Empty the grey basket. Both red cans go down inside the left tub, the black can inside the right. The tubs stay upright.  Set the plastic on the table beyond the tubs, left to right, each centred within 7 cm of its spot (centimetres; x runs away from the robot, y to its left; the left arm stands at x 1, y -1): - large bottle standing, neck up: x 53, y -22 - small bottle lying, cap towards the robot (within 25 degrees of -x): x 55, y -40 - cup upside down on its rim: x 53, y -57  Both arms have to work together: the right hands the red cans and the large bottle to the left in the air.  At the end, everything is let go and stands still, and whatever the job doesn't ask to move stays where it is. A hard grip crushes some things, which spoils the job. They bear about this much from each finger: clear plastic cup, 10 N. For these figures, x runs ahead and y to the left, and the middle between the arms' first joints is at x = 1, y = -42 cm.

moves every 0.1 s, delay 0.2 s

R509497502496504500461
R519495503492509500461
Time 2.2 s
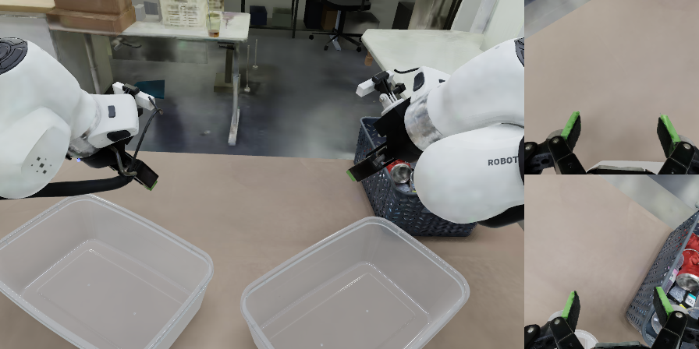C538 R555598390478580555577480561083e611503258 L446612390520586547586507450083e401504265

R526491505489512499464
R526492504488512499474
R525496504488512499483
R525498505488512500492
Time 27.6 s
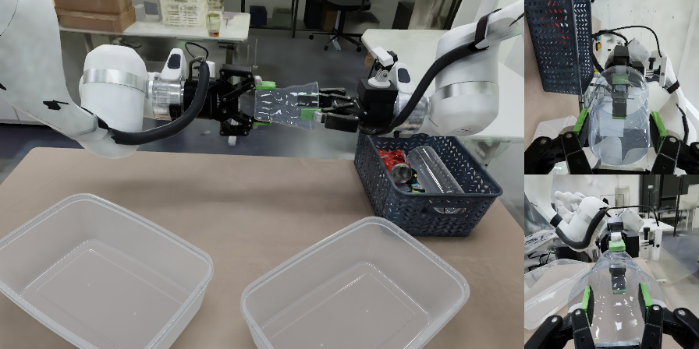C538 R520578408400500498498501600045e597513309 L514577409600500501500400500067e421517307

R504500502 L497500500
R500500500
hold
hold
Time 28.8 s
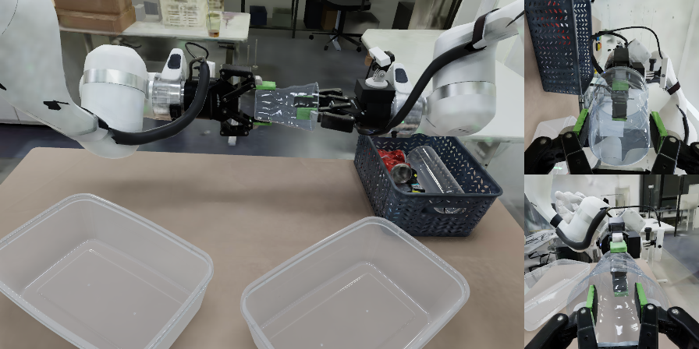C538 R521578408400500498498501600045e598513309 L513578409600500502500400500067e421517307

R516500501
R530500502
R539499501
R536500500
R532502502496503496500
R534504504493507493500
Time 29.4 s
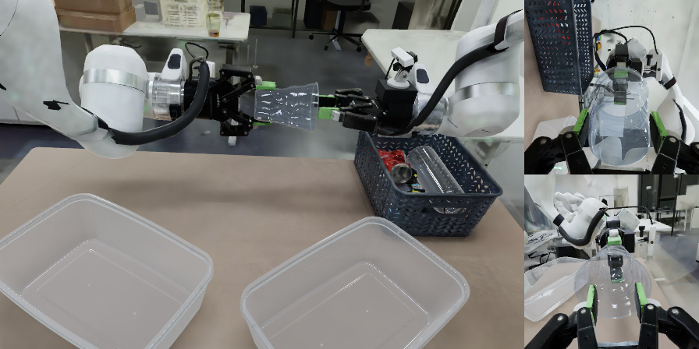C538 R533577409400500499499501600045e601512308 L513578409600500502500400500067e421517307

R529502504491510490500 L504503498500500506500
R524503503489511489500 L508507496499500512500
R520506505489511488500 L512507495499500517500
R519506505489511488500 L513508495500500518500
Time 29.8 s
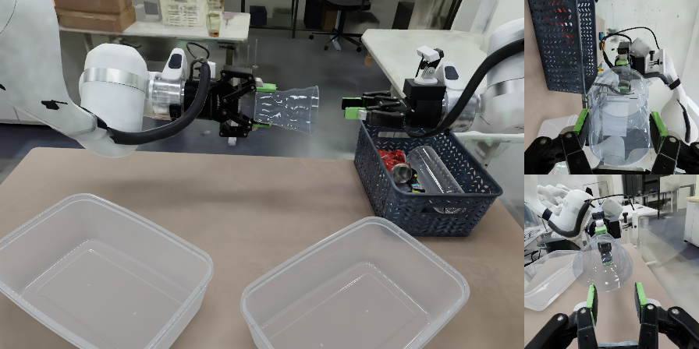C538 R546579412402514512513513598045e605509302 L514579408600508501508400500067e421516306

R519506505488511488500 L511510496500500518500
R518505504488511488500 L511509496499500518500
R519505504489511489500 L511509496499500518500
R519506505489511489500 L512508496500499518500
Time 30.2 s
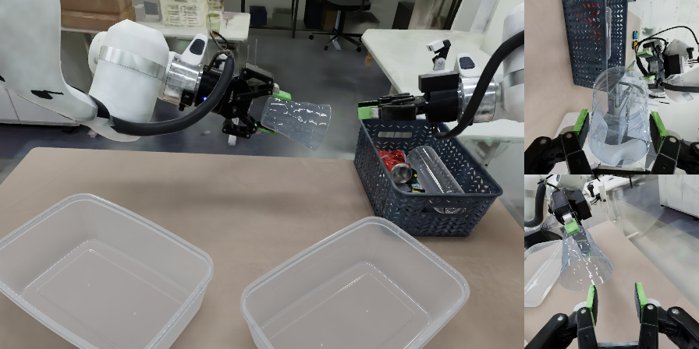C538 R556581415410535525535527590045e608505292 L519584406593537500537407500067e423514301

R519506505489511488500 L512509495500499518500
R518505505488511488500 L511509495500499518500
R519504505488511488500 L510509496500500518500
R520506505488511488500 L511510497500500519500
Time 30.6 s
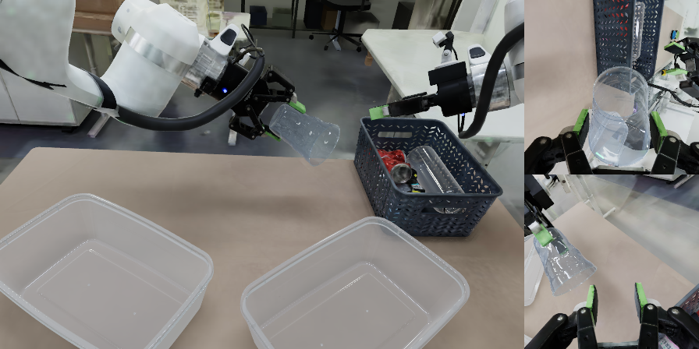C538 R563583417420552531552533579045e610504287 L523587403582557501557418500067e425514299

R520505506489511488500 L512511497499499519500
R519505505489511488500 L512510497500499518500
R520505505488511488500 L510511497500499518500
R520505505488511488500 L510511496500499518500
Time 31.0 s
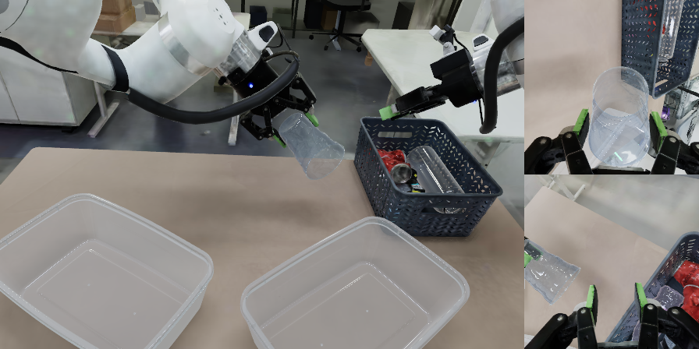C538 R571586419436569533570534563045e610504285 L528592401564577500577436500067e430516299

R520506506488512488500 L511511497500500518500
R520508507488512488500 L512511497500500518500
R520508507488511488500 L511512498500499519500
R519508506488511488500 L512512497500499518500
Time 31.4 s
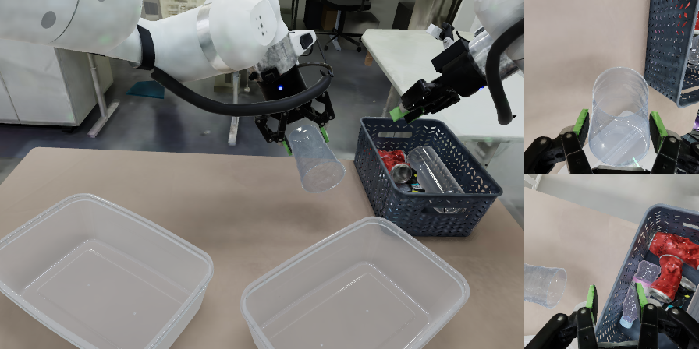C538 R579588421454584530585531544045e609504286 L531597399542591500591458500067e438520301

R519509505488511488500 L511515497500499518500
R517510505488511488500 L510517498500500517500
R517512506488512488500 L510522500500500515500
R516513506488512488500 L509525500500499512500
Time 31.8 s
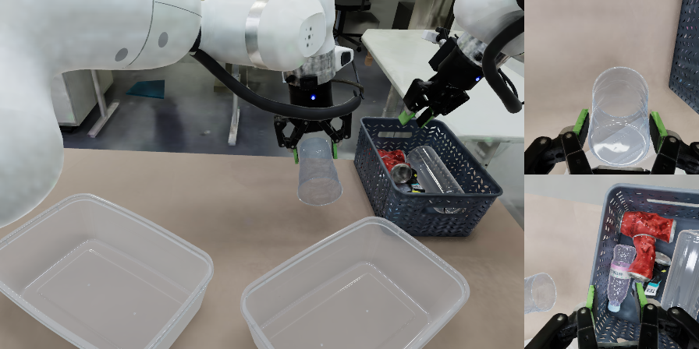C538 R587593423476595519596520522045e606506293 L535605396514599499599486500067e449531305

R509508504493506493500 L504516502500499506500
R506509503494505494500 L504512501501500504500
R507512501493507493500 L502512500501500504500
R507515502492507492500 L504518499500500505500
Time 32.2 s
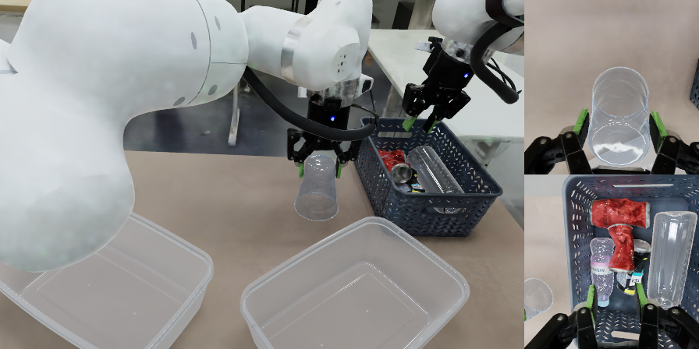C538 R591596424486598511599512511045e604508300 L536611397505600499600495501067e456539308

R503508504496504496500 L505512500
R502505501498503497500 L502504502
R502507499498503497500 L501502501
R500511500497502497500 L502507499
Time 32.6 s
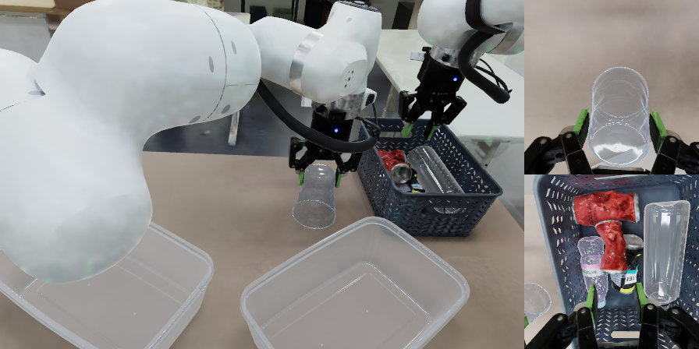C538 R592601424495600505600505502045e601510305 L537617397500600499600500501067e458542309

R500510502498502497500 L503507499
R502506501498502497500 L503506500
R501506500498502498500 L503506500
R501507501497502498500 L503506500
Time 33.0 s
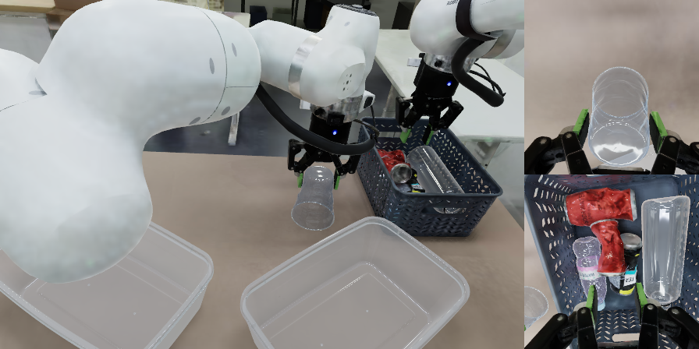C538 R592604424498600502600502500045e600511306 L537619397500600499600500501067e458542309

R501505502498502498500 L503504499
R501502501 L503501500
L503500499
L502500499
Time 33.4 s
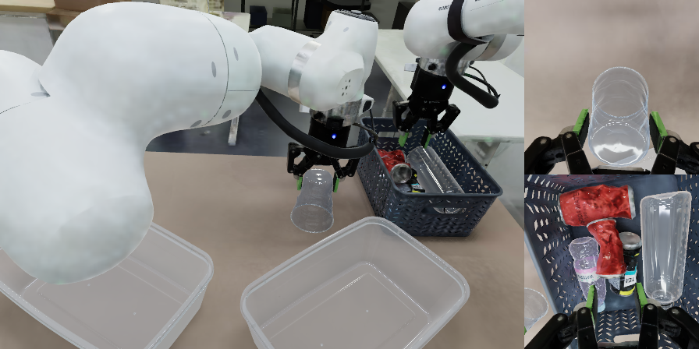C538 R592606425500600500600500498045e600512308 L537620397500600499600500501067e458542309

L502501499
L503500499
L503500500
L503500500
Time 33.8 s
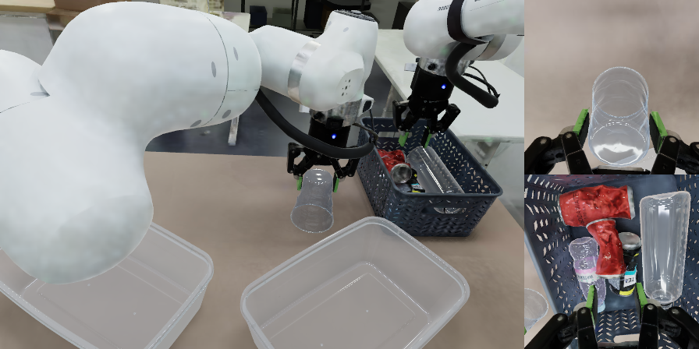C538 R592606425500600500600500497045e600512308 L537621397500600499600500501067e458542309

L502500500
L502500500
L502500500
L502500500
L502500500
L502500499
L502501499
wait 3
R498511500500500500534 L501500500500500500517
R497523500500500500534 L501500500500500500517
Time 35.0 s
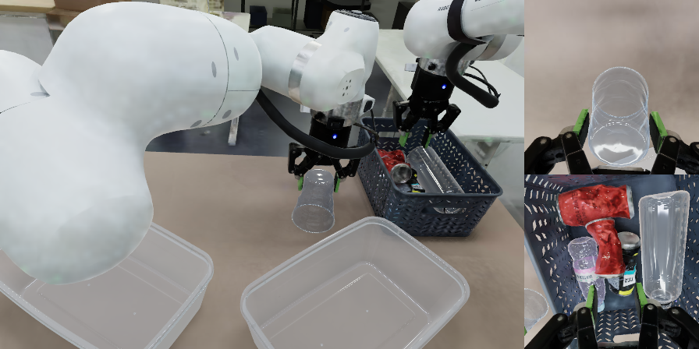C538 R592606424500600500600500497047e599512308 L537620397500600499600500501068e458542309

R497531501501501500531 L500500500500500500514
R497531502501501501522 L500500500500500500505
R498524501500500501513 L500486500
R498519502 L500474500
